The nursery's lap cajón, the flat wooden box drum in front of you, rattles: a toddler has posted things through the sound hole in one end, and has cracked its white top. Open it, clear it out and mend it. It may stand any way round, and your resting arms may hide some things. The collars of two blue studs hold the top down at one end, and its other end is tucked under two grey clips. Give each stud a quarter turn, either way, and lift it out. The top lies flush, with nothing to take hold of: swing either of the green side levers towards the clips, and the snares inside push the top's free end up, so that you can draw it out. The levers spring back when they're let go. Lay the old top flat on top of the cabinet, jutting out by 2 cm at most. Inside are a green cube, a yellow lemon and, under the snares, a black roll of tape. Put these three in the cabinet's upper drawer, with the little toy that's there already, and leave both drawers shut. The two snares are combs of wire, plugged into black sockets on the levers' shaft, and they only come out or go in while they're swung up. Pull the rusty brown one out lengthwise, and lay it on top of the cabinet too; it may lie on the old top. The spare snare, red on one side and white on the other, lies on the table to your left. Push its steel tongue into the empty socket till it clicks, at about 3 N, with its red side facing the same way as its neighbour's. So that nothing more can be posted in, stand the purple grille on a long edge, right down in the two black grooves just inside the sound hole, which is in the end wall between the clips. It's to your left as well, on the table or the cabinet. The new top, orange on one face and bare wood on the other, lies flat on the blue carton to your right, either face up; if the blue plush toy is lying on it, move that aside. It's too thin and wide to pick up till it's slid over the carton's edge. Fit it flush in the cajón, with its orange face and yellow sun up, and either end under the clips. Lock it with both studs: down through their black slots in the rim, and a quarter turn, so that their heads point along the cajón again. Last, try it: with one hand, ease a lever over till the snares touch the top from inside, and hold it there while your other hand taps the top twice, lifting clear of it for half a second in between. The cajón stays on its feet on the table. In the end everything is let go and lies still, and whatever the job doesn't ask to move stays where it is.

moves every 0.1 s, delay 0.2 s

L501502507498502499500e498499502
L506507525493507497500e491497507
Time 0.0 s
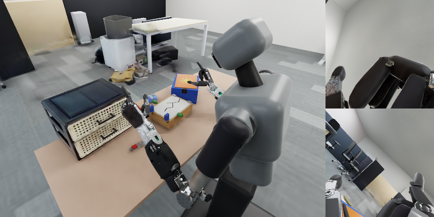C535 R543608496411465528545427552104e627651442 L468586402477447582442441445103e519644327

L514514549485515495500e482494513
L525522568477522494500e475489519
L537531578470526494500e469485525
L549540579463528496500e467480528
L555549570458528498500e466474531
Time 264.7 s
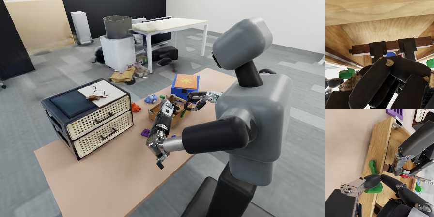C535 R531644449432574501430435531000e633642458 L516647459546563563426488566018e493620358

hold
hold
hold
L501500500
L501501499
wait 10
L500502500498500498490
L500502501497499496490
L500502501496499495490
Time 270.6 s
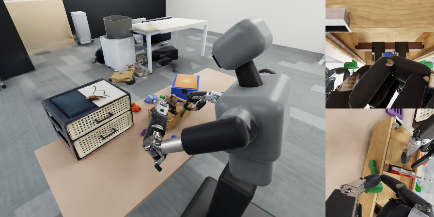C535 R531644450432574501430436531000e633642458 L510643454550562560424499565033e490617351

L437481433500472498500e497492424
L445479427499473501500e503484424
L462480435497479503500e506480436
L480486457497488503500e506484460
L493494483499496502500e503493484
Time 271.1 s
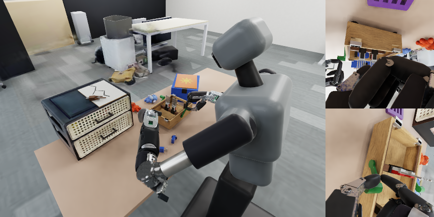C535 R531644450432574501430436531000e633642458 L483633422520562576403501525033e489613322

L499499497
hold
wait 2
R497497497
R495494494
R492492491
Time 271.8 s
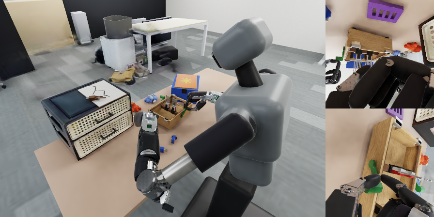C535 R531644449433574502430436532000e632642458 L481632418517563576402500521033e490610314

R491491489
R491492489
R491494489
R491496489
R491497488
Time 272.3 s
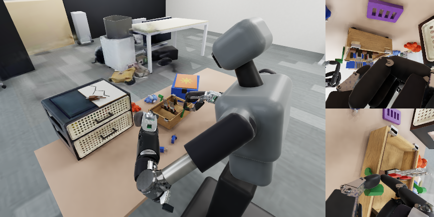C535 R527642445433574502430436532000e626643459 L481632418516563576402500521033e490610314

R491498489
R491499489
R491500489
R491501489
R491502489
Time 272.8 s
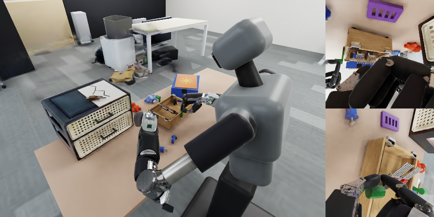C535 R523642440433574502430436532000e620645458 L481632418516563576402500521033e490610314

R491503490
R492504490
R493505491e494508487
R493506491e495509485
R494507492
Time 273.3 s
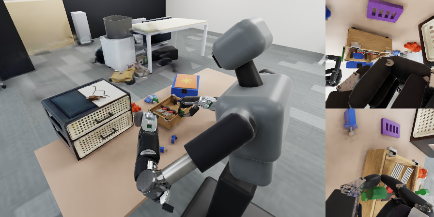C535 R519644435433574502430436532000e616647456 L481632418516563576402500521033e490610314

R496504495
R496503495
R495504493
R496502494e497505489
R496497494e496505489
